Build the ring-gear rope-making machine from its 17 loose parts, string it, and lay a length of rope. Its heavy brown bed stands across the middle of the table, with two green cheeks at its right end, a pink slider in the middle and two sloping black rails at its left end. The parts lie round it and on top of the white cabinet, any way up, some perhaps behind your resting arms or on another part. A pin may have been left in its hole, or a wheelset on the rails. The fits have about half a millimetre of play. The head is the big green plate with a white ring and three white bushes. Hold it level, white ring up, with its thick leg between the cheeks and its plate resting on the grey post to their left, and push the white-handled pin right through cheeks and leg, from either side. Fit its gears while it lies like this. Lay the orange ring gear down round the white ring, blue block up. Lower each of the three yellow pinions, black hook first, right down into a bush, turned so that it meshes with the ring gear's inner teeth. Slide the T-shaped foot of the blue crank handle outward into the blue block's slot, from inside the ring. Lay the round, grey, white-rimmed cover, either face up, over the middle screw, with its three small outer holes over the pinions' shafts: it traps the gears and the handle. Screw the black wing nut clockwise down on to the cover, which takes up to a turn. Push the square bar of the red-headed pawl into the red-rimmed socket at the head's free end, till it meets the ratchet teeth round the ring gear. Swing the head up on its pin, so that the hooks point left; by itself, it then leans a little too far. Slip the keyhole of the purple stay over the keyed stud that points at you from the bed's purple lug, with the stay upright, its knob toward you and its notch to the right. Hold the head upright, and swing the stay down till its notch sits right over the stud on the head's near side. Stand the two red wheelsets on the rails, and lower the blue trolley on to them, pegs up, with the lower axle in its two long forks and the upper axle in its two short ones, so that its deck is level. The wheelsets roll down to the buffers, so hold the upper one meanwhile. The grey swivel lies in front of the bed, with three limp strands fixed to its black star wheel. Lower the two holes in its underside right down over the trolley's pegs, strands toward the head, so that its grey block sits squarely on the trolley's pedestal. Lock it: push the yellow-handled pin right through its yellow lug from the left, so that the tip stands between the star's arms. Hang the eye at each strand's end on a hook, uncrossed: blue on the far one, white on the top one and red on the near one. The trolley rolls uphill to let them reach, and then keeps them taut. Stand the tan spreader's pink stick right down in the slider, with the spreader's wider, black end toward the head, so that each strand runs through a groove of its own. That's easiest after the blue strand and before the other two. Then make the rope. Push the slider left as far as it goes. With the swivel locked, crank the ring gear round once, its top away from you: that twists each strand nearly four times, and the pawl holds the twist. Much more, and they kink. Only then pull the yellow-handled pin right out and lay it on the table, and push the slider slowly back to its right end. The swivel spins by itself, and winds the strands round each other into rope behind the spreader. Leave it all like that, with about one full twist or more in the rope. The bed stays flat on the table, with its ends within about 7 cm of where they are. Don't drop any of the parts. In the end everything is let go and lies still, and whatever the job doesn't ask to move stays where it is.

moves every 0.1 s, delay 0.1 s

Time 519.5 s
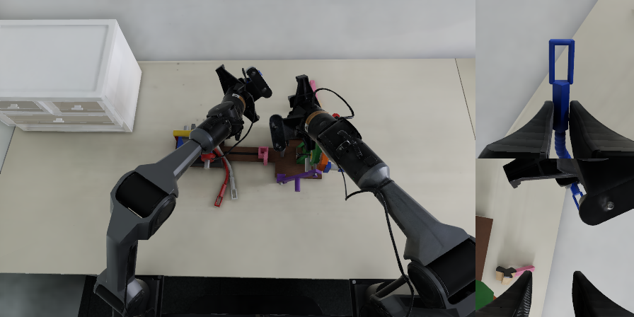C569 R524686357475566571487425565029 L494709386515558580556561445011

R506498518493517522500
R506498519493517521500
R507499519492517521500
R508501519492517521500
R509503520491517521500
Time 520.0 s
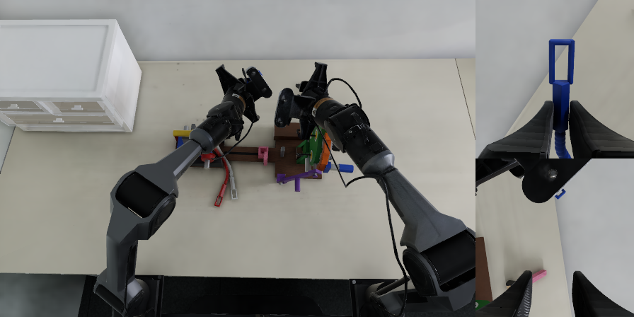C569 R527685364473565571521432570029 L494709386515558580556561445011

R510506520491517521500
R510508520491517521500
R511511520490517520500
R511513521490517520500
R512515522490517520500
